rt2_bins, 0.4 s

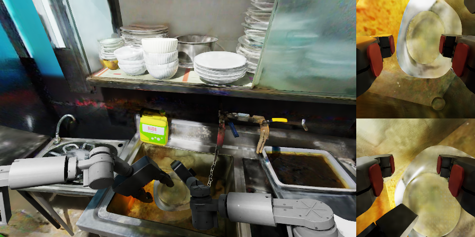R 729 -16 67, 68 11 -73, -50 -66 -56, 106. L 622 98 72, 29 -33 -90, 36 -83 42, 106. Base. Head 0 35. Camera 131 0 876, 81 1 -58, 1 -100 0

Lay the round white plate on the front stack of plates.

0 127 131 119 131 128 114 0 129 127 128 128 128 128 0 128 128 128 128 128
